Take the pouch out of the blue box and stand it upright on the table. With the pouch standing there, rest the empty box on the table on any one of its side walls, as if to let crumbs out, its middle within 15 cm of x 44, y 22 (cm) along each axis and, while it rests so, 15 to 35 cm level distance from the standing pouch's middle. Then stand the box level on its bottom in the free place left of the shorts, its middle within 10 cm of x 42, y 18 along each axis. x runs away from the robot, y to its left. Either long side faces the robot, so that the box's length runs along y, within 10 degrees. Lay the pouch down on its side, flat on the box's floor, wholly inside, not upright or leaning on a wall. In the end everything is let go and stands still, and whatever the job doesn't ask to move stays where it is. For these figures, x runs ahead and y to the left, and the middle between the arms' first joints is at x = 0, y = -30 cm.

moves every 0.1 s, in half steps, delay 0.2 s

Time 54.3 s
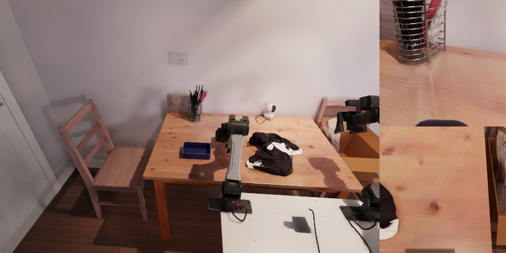C533 R702651474505569572600499494074 L549696533469511594595500532048

L500502500500500500495
L499472497500500500505
L500442496
L499412493
L500382491
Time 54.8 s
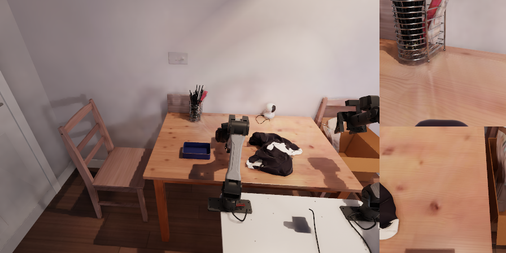C533 R702651474505569572600499494074 L549696533469511594595500532048

L499394493
L499432493
L499474493
L498498490490500502500
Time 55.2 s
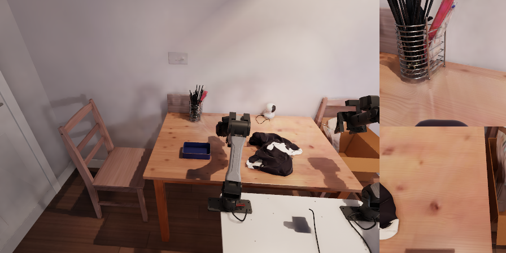C533 R702651474505569572600499494074 L549683533469509595595498531048

L500492491493500501500
L499488493
L500480496
L501476498
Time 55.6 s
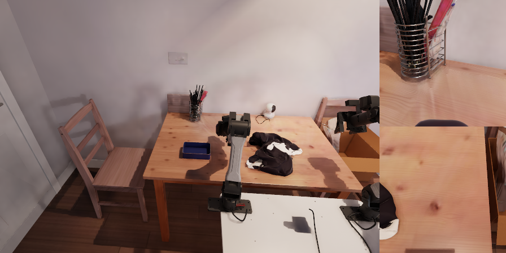C533 R702651474505569572600499494074 L549684533469512594595500532048

L501480498
L500490500
hold
hold
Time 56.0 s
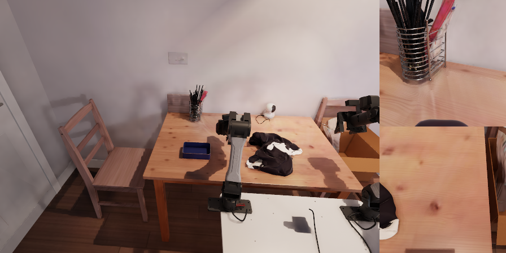C533 R702651474505569572600499494074 L549681532469512594595500532048

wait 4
L494500495492502498500
L486498487483502499500
L475494477470506497500
L466484473463508494500
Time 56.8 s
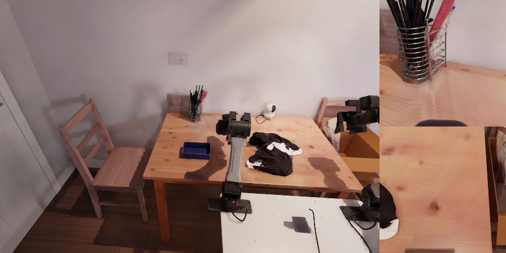C533 R702651474505569572600499494074 L548682532468514594595501532048

L465484470456512490500
L467492467450514490500
L472508460443518489500
L476522451437518488500
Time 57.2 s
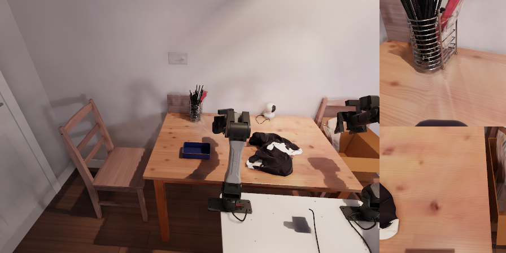C533 R702651474505569572600499494074 L541676529469527591595505531048

L477528445435520487500
L477524441435520487500
L474520437437520488500
L473518436436520490500
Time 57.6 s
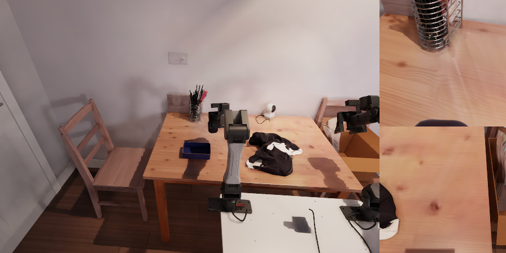C533 R702651474505569572600499494074 L534674525475550583596507525048

L472526434436522490500
L471542431433522488500
L466566427429524487500
L465580419425524487500
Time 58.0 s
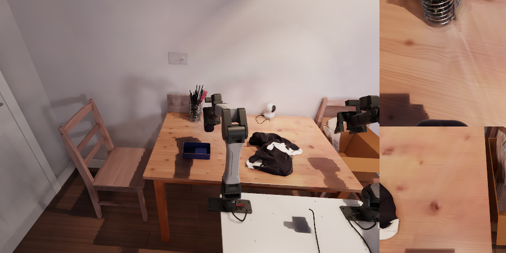C533 R702651474505569572600499494074 L528668520480566573598508519048

L464580417427524486500
L466570418430524485500
L464560421433524484500
L463556423435524483500
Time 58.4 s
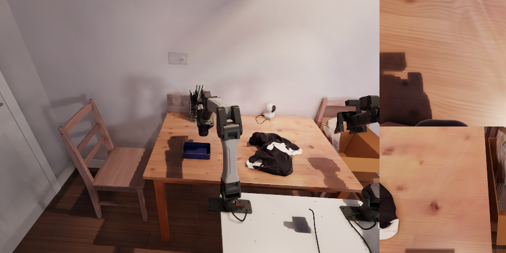C533 R702651474505569572600499494074 L519671513487584553599509510048

L469570430434522485500
L479588433434520485500
L495606449438516486500
L505610461445512490500
